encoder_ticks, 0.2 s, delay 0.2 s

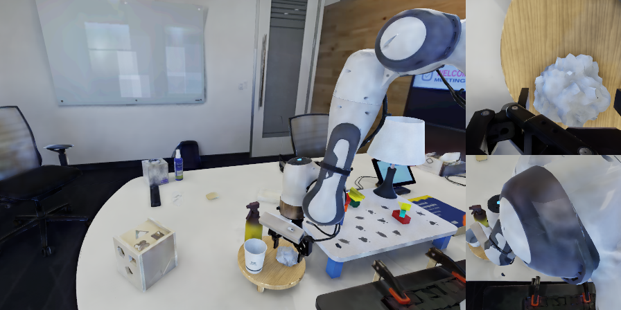R joints 23 43 2 -132 -22 174 105, 421 228 70, 0 0 -100, 87 50 0, 88. Camera -146 612 662, 90 -28 -34, -29 -96 3
2309,2532,2067,548,1795,4027,3244,88

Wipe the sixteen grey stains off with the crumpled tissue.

2314,2557,2062,563,1796,4037,3246,88
